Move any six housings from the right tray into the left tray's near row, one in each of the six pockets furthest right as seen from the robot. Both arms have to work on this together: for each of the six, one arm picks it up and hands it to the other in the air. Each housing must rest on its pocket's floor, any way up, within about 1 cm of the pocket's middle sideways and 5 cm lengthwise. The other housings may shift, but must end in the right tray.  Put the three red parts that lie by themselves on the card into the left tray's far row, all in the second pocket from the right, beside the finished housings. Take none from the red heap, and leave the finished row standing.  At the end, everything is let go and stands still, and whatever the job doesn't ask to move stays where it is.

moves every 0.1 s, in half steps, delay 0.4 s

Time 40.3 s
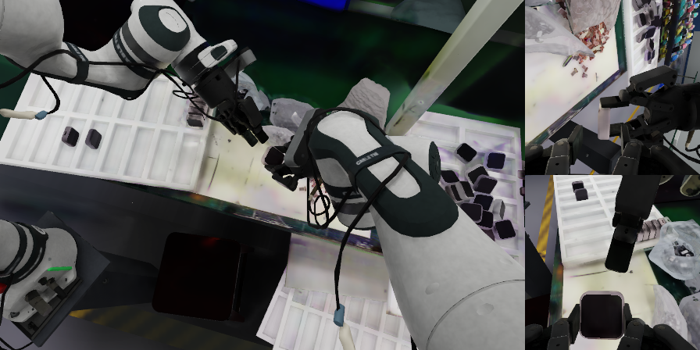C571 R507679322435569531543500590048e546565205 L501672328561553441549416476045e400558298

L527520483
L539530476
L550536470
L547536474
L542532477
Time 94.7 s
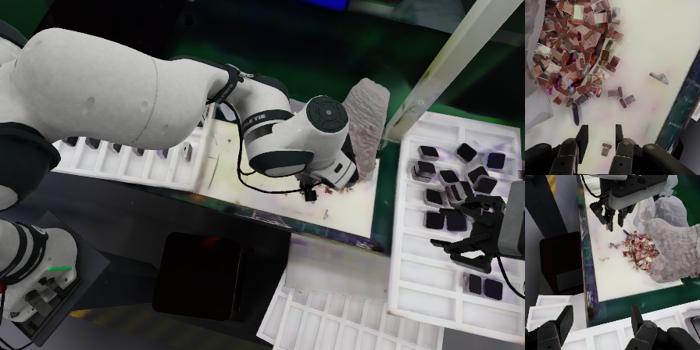C571 R589669280442577528543500590066e560558181 L528707314501600499510499401033e429578293

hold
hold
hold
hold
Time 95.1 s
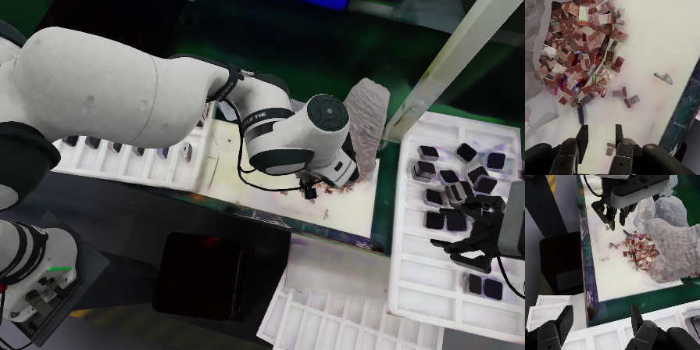C571 R589669280442577528543500590066e560558181 L528707315500600500510500401033e429578293

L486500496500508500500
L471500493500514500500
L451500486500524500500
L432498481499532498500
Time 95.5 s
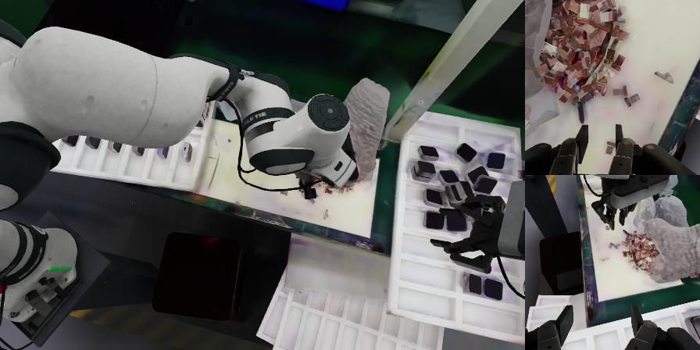C571 R589669280442577528543500590066e560558181 L528707315500600500511500401033e429578293

L429494480498532497500
L430490482497530495500
L448490485499522494500
L464490488500516496500
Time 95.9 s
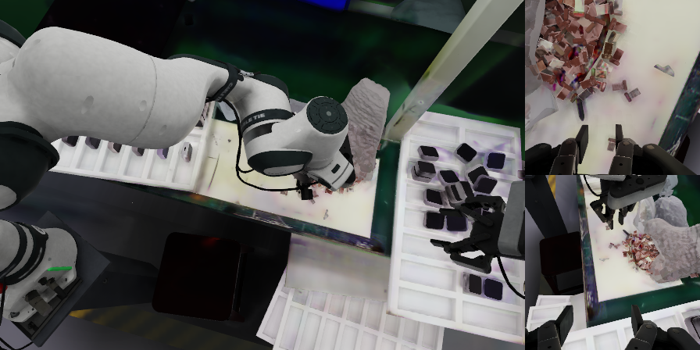C571 R589669280442577528543500590066e560558181 L525708315498600501505501400033e428577293

L476492490500510496500
L486492492499508494500
L489494492499506494500
L490496494499506494500
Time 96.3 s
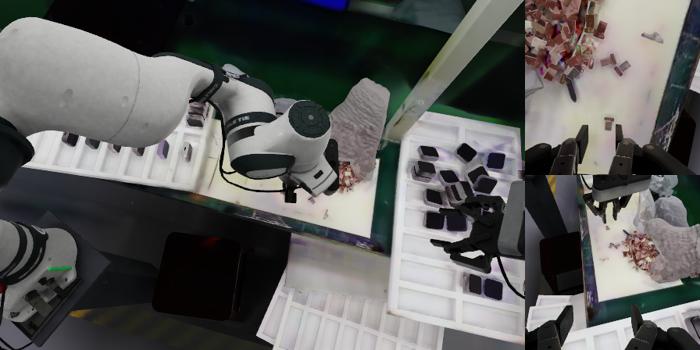C571 R589669280442577528543500590066e560558181 L518708314498600500494500400033e424573293

L491496496
L492496498
L496496497
hold
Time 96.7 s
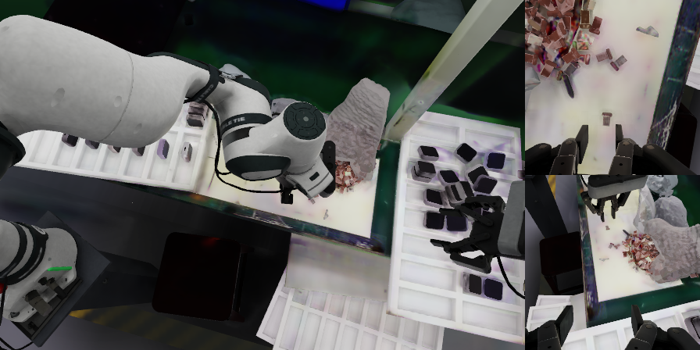C571 R589669280442577528543500590066e560558181 L517708313499600501491500400033e423572293

hold
L504502500
L504502500
L503502501
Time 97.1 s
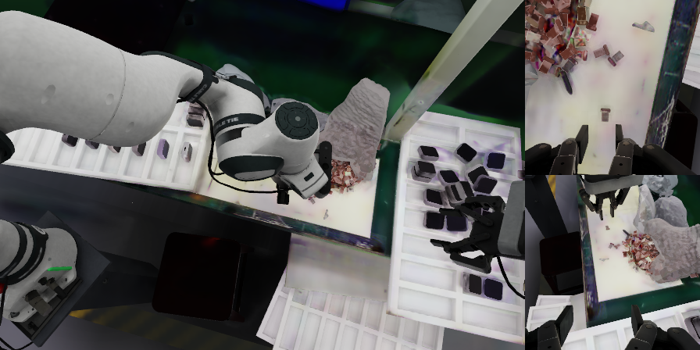C571 R589669280442577528543500590066e560558181 L515707313500600500489500401033e422570293

L503502501
L503502501
L503502501
L503502501
L509520500498504501500
L515538498498510501500
L520548498498512501500
L522554499500512500500
L522550502500508500500
L520544503
L518532504
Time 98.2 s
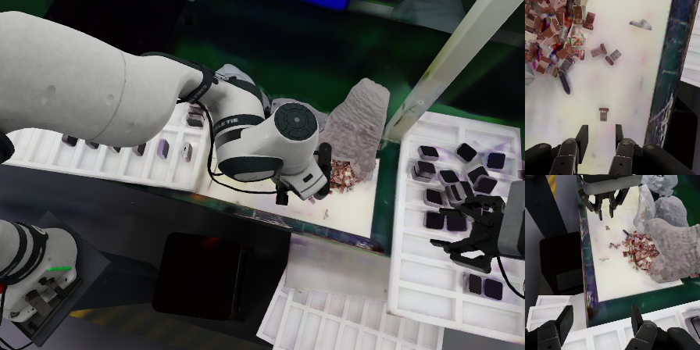C571 R589669280442577528543500590066e560558181 L515708312500600500487500401033e422571293

L516524505
L515518506
L513516507
L513514507
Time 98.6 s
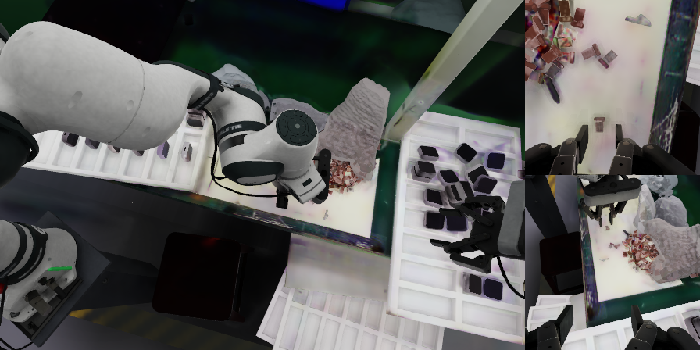C571 R589669280442577528543500590066e560558181 L516714311500600499485499401033e425574295

L513512507
L513510507
L513510507
L510510506
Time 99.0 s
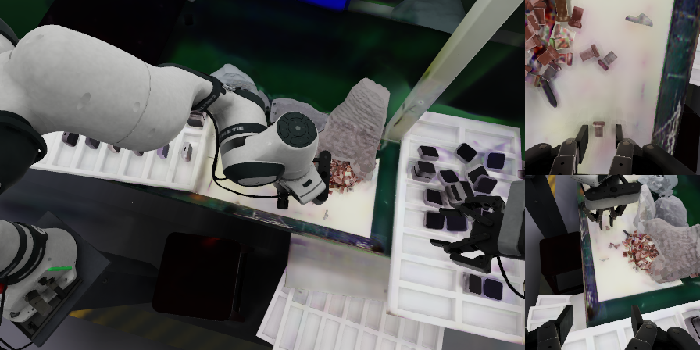C571 R589669280442577528543500590066e560558181 L516716311500600498484498401033e426575295

L509510504
L506508503
L504504503
hold
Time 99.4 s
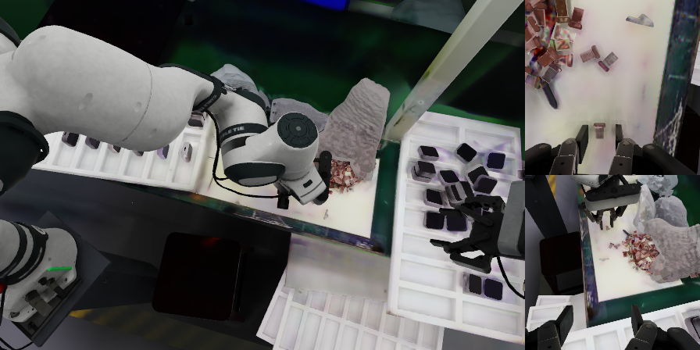C571 R589669280442577528543500590066e560558181 L517717312500600499484499401033e426576295

hold
hold
hold
L497502499500498500466
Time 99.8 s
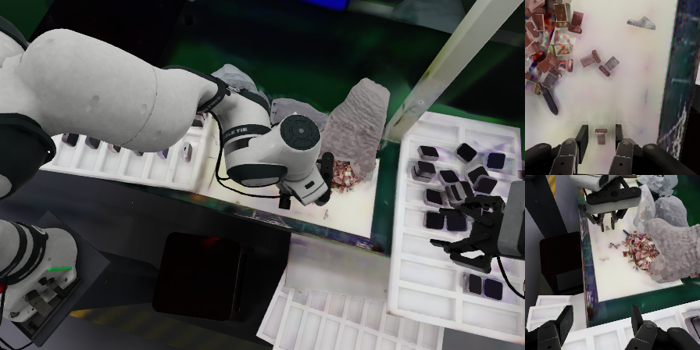C571 R589669280442577528543500590066e560558181 L518718312500600499482500402033e427577295

L497502499500498500466
L497502499500498500469
L496504497500500500480
L495504498500500500487
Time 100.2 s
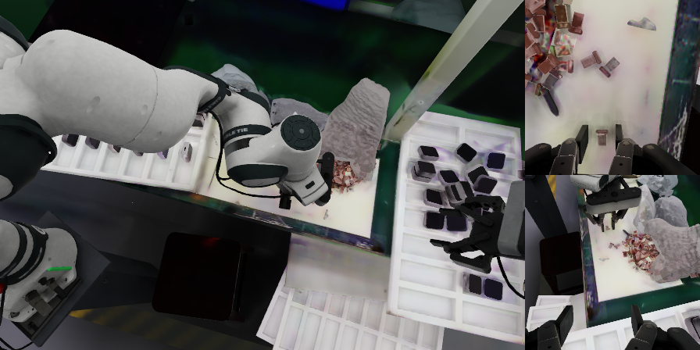C571 R589669280442577528543500590066e560558181 L518718312500600500482500402032e427577295

L495504498500500500487
L495478498500500500487
L495452498
L492410502
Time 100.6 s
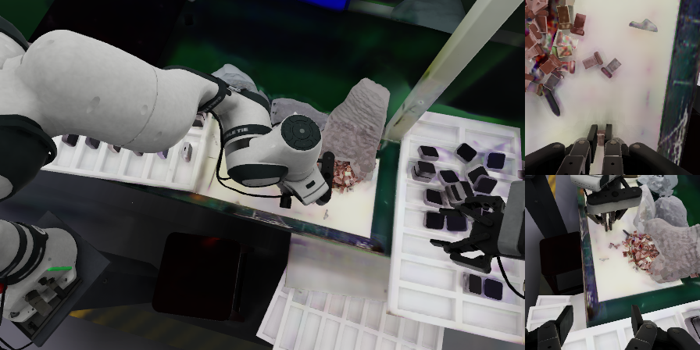C571 R589669280442577528543500590066e560558181 L518717312500600500483500401013e427577295

L489368504
L459348525
L431346545
L391384575
L359424597495502503490
L342460606495502503490
L337478607495504503490
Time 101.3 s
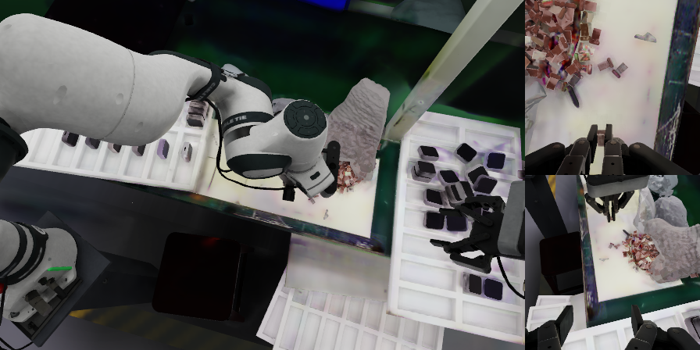C571 R589669280442577528543500590066e560558181 L519704316501600502484502401013e422571294

L344482606494504501490
L351480606495504498490
L357476605495504496490
L360474606497504495490
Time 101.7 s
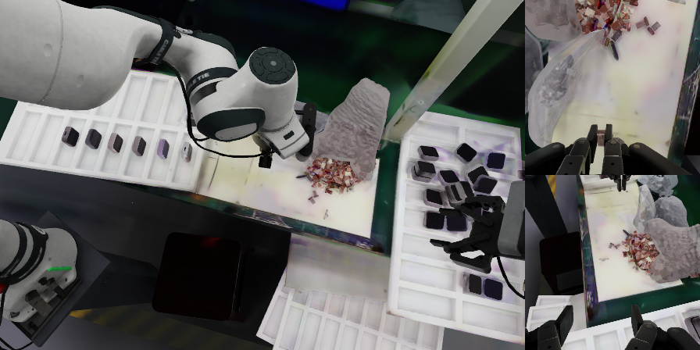C571 R589669280442577528543500590066e560558181 L503694333500600502485502401013e410562295

L361474605497504495490
L364476605498504497490
L367476606498504497490
L370478607499504494490
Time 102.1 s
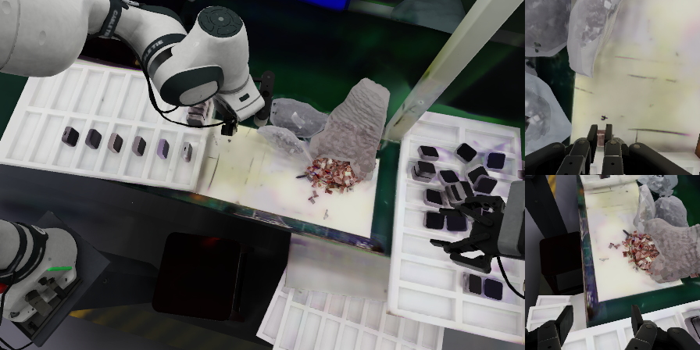C571 R589669280442577528543500590066e560558181 L481694352498600501485500401013e402559298

L374482602499504494490
L379484599497506495490
L415512570497506495490
L451538543497504495490
